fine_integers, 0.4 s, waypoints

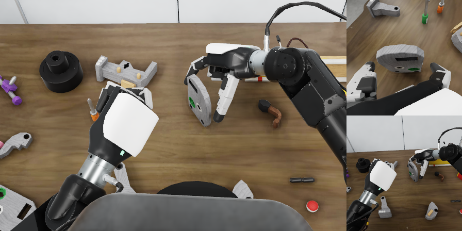R 529 -18 68, -44 56 -70, 86 49 -14, 105, tips -4 73 185, -4 199 180, -14 122 115, -33 124 111, -52 127 109. L 452 131 182, 86 26 -44, 46 -78 42, 25, tips 9 120 179, 7 164 176, 17 123 114, 36 124 110, 55 127 108. Camera -5 -6 864, 52 5 -85, 0 -100 -6
52939,-1795,6847,-12576,-20177,-3440,10497,-436,7252,18530,-368,19889,18001,-1414,12224,11471,-3330,12412,11127,-5215,12742,10883,45237,13120,18158,23849,9937,15994,2451,927,12046,17927,746,16400,17569,1715,12343,11429,3558,12391,11026,5488,12714,10752

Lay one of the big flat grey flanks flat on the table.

52797,-1645,6635,-12533,-20204,-3556,8171,-504,8547,18719,-435,18819,18146,-1414,12224,11471,-3330,12412,11127,-5215,12742,10883,45228,13119,18203,23857,9891,15981,3189,924,12166,17877,741,16302,17534,1715,12343,11428,3558,12391,11025,5488,12714,10752
